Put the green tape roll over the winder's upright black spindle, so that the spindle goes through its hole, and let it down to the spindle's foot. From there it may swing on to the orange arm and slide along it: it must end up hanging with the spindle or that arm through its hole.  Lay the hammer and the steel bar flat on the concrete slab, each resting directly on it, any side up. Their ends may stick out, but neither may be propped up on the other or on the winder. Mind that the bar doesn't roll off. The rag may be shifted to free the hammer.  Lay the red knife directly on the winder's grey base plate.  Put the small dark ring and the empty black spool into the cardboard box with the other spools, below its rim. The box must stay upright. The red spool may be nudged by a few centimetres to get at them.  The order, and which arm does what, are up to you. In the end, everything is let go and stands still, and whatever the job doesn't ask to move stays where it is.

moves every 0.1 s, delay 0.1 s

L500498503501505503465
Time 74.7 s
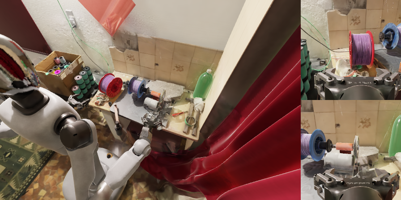C552 R510728393526525593596500473102e434704255 L370728438557529577580503440102e274674313

L501497507503509507465
L502493514506515511473e466498542
L504490516506519514490e460497554
L504488519508521516500
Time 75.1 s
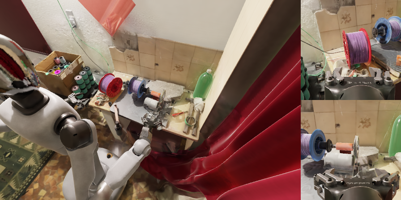C552 R510728393526525593596500473102e434704255 L371728441565534568567515428069e265673325

L506486520509522515500
L507486522509521515500
L508487523509521516500
L511485523509521516500
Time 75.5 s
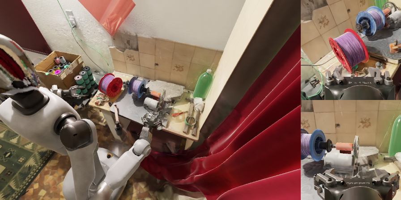C552 R510728393526525593596500473102e434704255 L375723448575544549535536414068e253671350

L512484525510521515500
L515483526510521515500
L515483529510521515500
L519480530511521514500
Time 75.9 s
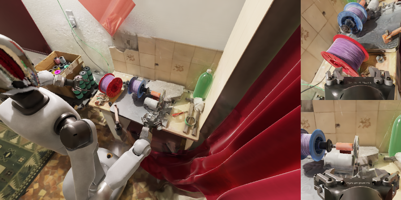C552 R510728393526525593596500473102e434704255 L381717457577557530496551414068e250665382

L521480531512520514500
L524479530512519513500
L525479531512519512500
L528480532512519513500
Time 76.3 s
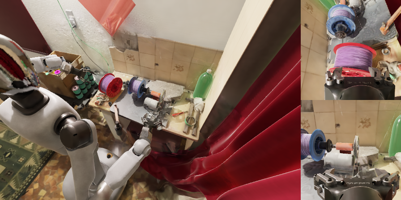C552 R510728393526525593596500473102e434704255 L392708468572567518461560430068e258645414

L530480533512519513500
L534482533512519514500
L536488534512518516500
L538494531511518517500
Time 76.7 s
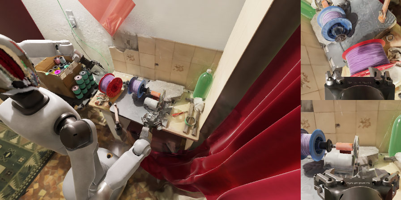C552 R510728393526525593596500473102e434704255 L405702479560579511431558457068e281619436

L539498531510518518500
L541507529509517519500
L544512528509515519500
L542519523508514520500
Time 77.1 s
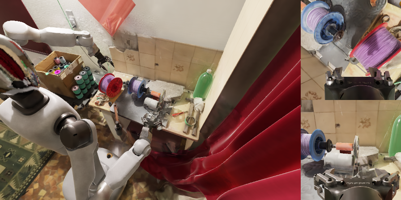C552 R510728393526525593596500473102e434704255 L422704488539592508409539487068e316605447

L542523520508512520500
L533521516506508516500
L524517512504505512500
L511508510502502505500
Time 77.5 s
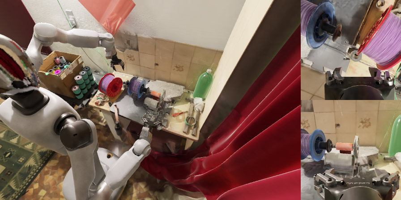C552 R510728393526525593596500473102e434704255 L437713494514598512401514505068e350607449

L504502505
L498499504
hold
hold
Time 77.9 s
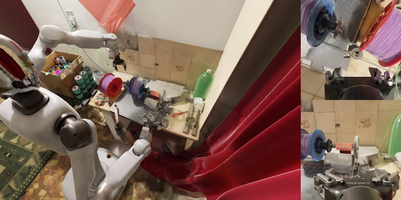C552 R510728393526525593596500473102e434704255 L439714495512598513401512507068e356610448

hold
L500513502501502501500
L502525503502504500500
L503543502501507501500
L504552502501509502500
L500556502500510505500
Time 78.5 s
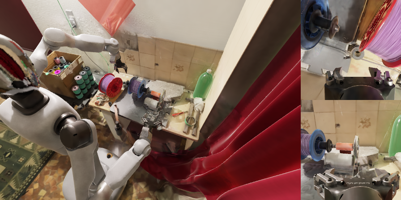C552 R510728393526525593596500473102e434704255 L440726497513598515402511515068e358616449

L497555503500511507500e517542504
L497546504500508505500e512539503
L498538499498504503500
L501524500
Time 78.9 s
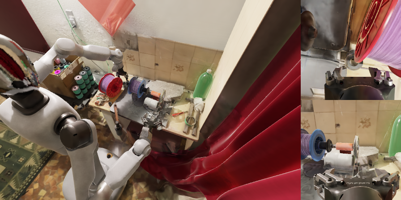C552 R510728393526525593596500473102e434704255 L438748498507599513404503528068e364630451

L501518501
L500514501
L500512500
L500507499e498509501
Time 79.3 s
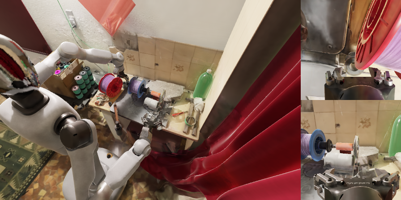C552 R510728393526525593596500473102e434704255 L438755498506599512404502529068e367635450

L500502500e497506502
L502500499500500499460
L501500500500500500460
L501500499500500500460
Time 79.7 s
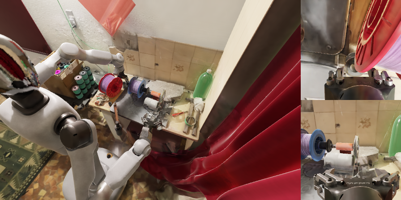C552 R510728393526525593596500473102e434704255 L438756498506599513404502530055e366637451

L502500499500500500460
L502500498500500500460
L501500499500500500460
hold
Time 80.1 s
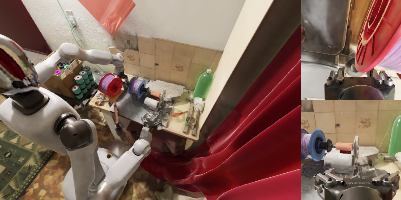C552 R510728393526525593596500473102e434704255 L438756498506599513404502529052e366637451

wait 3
L501494503
L502488507
L500476511
L496467513
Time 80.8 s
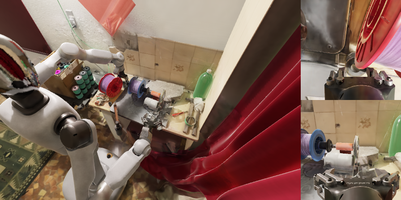C552 R510728393526525593596500473102e434704255 L438753499506599512404502530052e366636451

L485461523509496498490
L475461531516494498490
L466463528518493499490e459468507
L463465527518492498490e459472504
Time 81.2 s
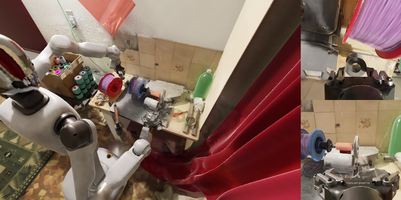C552 R510728393526525593596500473102e434704255 L431737511506595529403500522052e356624452

L458464517512491498490
L453462510508491500490
L450462506505490500490
L450462503502490500490
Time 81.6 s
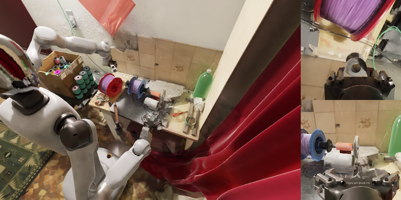C552 R510728393526525593596500473102e434704255 L413722518502589546400499508052e339613452

L449461501500490500490
L450461500499490499490
L449462498498490499490
L448462497498490500490
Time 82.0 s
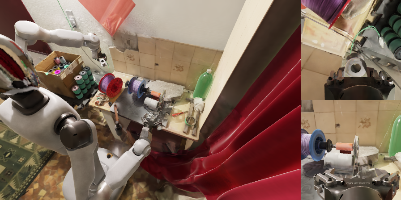C552 R510728393526525593596500473102e434704255 L392706519496589545400499492052e322604449

L448463497497490500490
L448465497497490499490
L445468497497488498490
L444470496496488498490e468485478
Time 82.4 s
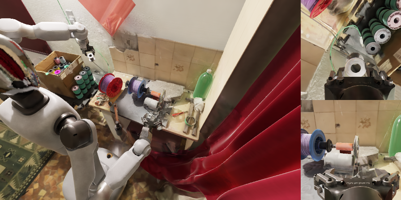C552 R510728393526525593596500473102e434704255 L370691517490591540403499477052e305600442

L442474496495487497490e471484476
L438476498495485497490
L436487497494483496490
L437493496493483495490e472501482
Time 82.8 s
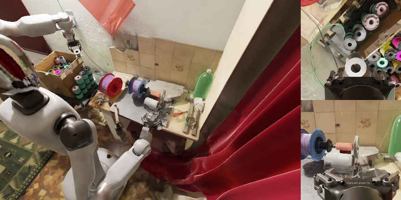C552 R510728393526525593596500473102e434704255 L346681514486594530409501457052e292597434

L437505494492482494490e474502482
L435512496493481494490
L440527494493484494490
L446533494495486495490e477514488
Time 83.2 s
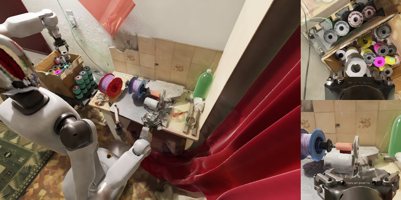C552 R510728393526525593596500473102e434704255 L321684512489598516423502436052e280601428

L459543494497492497490e485508490
L468549495499497499490
L480545493
L489535494e499501500
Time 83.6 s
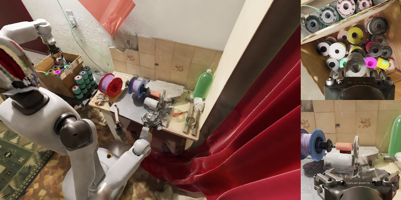C552 R510728393526525593596500473102e434704255 L305702510492599512430503429052e273607425

L495522498e506492501
L493516497
L497513498
L498512498
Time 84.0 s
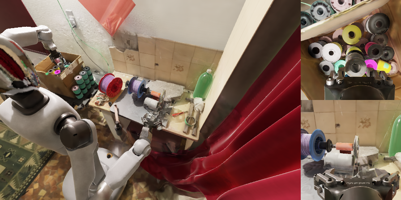C552 R510728393526525593596500473102e434704255 L303710509492599512430503429052e273607425

L498508499e505495502
L498504499e505494501
L497500500500500501517
L498500500500500500517
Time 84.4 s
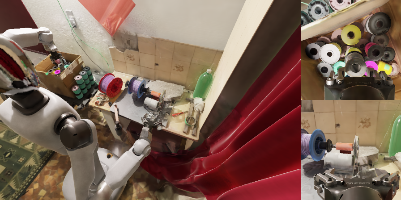C552 R510728393526525593596500473102e434704255 L303713509492599511430502429052e274606425

L499500500500500500515
L499500500500500500506
hold
hold
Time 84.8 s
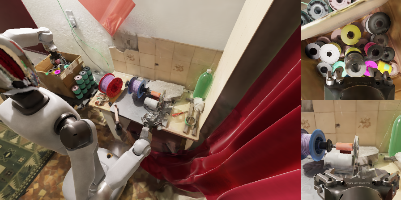C552 R510728393526525593596500473102e434704255 L303713509492599511430502429066e274606425

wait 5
L502488499
L504475498
L513461496500500500481
L520455492500500500481e514469490
L533460484500501500486e518464489
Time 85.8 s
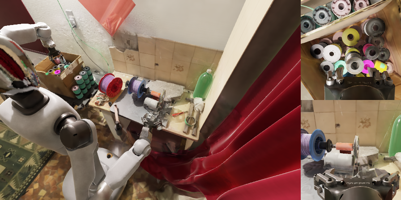C552 R510728393526525593596500473102e434704255 L306702507492599510430502428057e275601423

L538469476500502501495
L545484465498503500500
L551489462498503500500e520472491
L551497460498504500500e525471493
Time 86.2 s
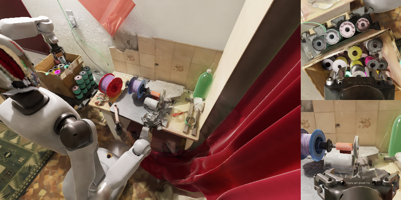C552 R510728393526525593596500473102e434704255 L323690497493599510429502429050e281590419

L548503460498505501500
L546514458496506501500
L546520458496508501500
L542529459496509501500
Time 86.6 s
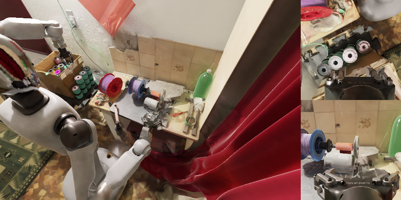C552 R510728393526525593596500473102e434704255 L343692481493600507425500434050e291582419

L540533459495510501500e528496516
L537538460495510501500e531500520
L535540463496510502500
L536541463496510502500
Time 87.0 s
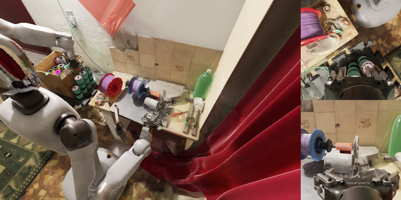C552 R510728393526525593596500473102e434704255 L360706466494600503417496445050e302581426

L537540465497509501500
L539538466498508501500
L541537467499508501500
L543535468500508500500e547520522
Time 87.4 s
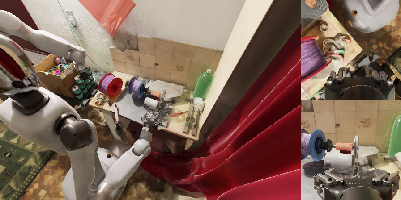C552 R510728393526525593596500473102e434704255 L376722453493600501411494455050e319585435

L543535468500507500500e548523520
L542532470500506500500
L541529474501505500500
L532521482502503500500
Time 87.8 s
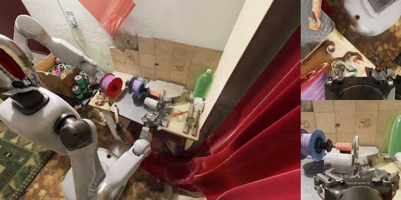C552 R510728393526525593596500473102e434704255 L394736441493600503407494463050e339593442

L523515487
L512507494
L504502497
hold
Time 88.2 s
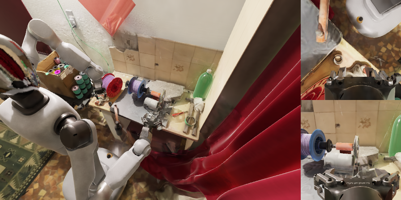C552 R510728393526525593596500473102e434704255 L402741437493600504406495465050e349597444

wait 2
L509510502500501499500
L516520506501501497500
L522529509501500495500
L526534511501499495500
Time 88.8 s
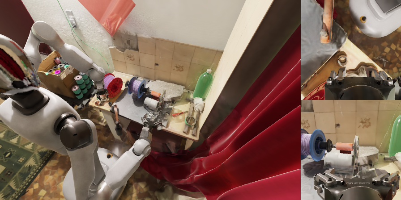C552 R510728393526525593596500473102e434704255 L406746439496600505406498466050e352602445

L520531508501499497500e509533512
L514524505500500498500e504528510
L507519501
L503517500
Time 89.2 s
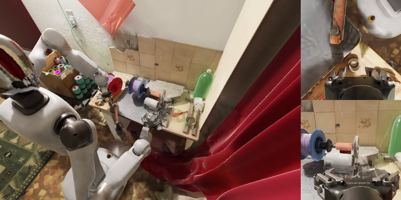C552 R510728393526525593596500473102e434704255 L413758442500600506406502465050e356613449

L501515499
L499513499
L499507500e498509504
L498503500e496506503
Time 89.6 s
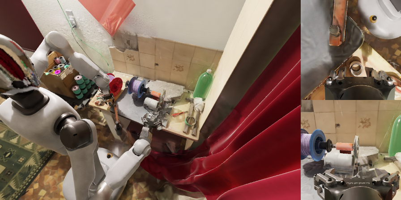C552 R510728393526525593596500473102e434704255 L414763441501600506406503465050e357617450

L500501500500500499460
L500500500500500500460
L499500499500500500462
L500501499500500500469
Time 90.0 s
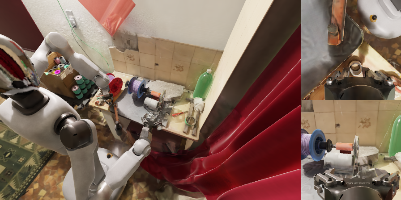C552 R510728393526525593596500473102e434704255 L414763442501600506406503465032e356618451

L500501499500500500469
L500500500500500500469
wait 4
L496495498
L492489497
L484479496
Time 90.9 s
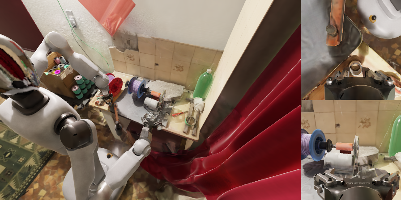C552 R510728393526525593596500473102e434704255 L413762441501600506406503465032e355617451

L477473495
L466466498500499501490
L460462501500498501490
L458460513500495501490
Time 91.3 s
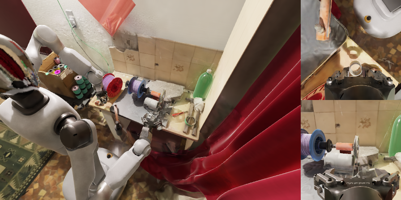C552 R510728393526525593596500473102e434704255 L402750440501600506407503464032e343607450

L458461520499494501490
L460462530500493501490
L461462532500492501490
L462462533500491500490
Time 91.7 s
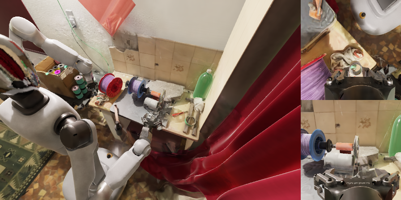C552 R510728393526525593596500473102e434704255 L385734449498600505410501456032e322596444

L463461533501491500490
L464460533501491500490
L464459532501492500490
L463458532502491500490
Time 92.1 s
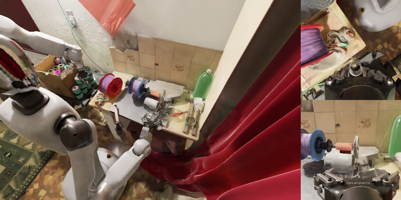C552 R510728393526525593596500473102e434704255 L369718462497600504416500446032e303590435

L464457530502491500490
L464457529502492499490
L463458530502492499490
L459462531502491499490
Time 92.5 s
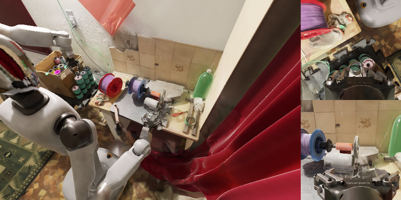C552 R510728393526525593596500473102e434704255 L354701473496600506423500436032e290588425

L457465532502490499490
L453474533501489499490e488495483
L450481534501489498490e493494486
L448497533500489499490
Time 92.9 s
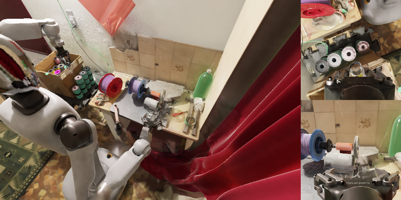C552 R510728393526525593596500473102e434704255 L335689485496600506432502427032e282588418

L450509531500490499490
L465528522499492499490
L480539515500494499490e506506512
L494550506e510505516
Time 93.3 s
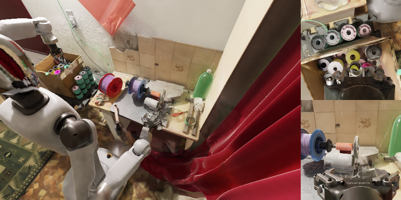C552 R510728393526525593596500473102e434704255 L319695496497600506441503419032e280592419

L502553501
L506545498
L505534498
L503521500
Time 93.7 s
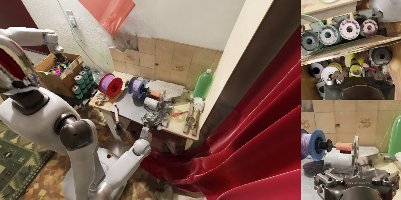C552 R510728393526525593596500473102e434704255 L319714498497600506443503418032e283596426

L502516499
L502511500
L501510500
L500505500
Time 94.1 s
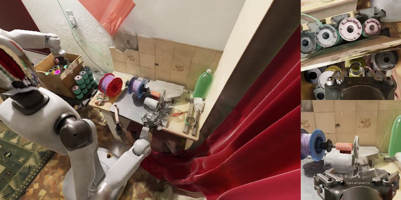C552 R510728393526525593596500473102e434704255 L320721497497600506443503418032e284598428

hold
L500500501500500500516
L500500501500500500516
L500500501500500500514
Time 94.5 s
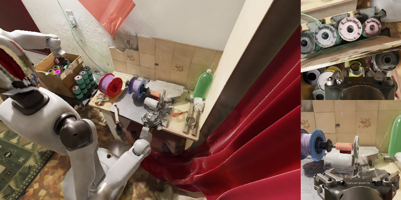C552 R510728393526525593596500473102e434704255 L320722497497600506443503418037e284598429

L500500500500500500506
hold
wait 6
L500489500
L500479500
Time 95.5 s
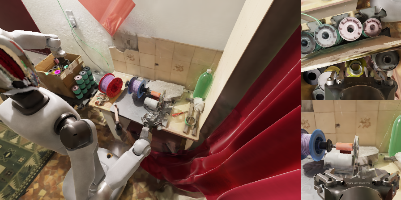C552 R510728393526525593596500473102e434704255 L320721497497600505443503418045e284598428

L499464503
L497456503
L496451507
L495452506
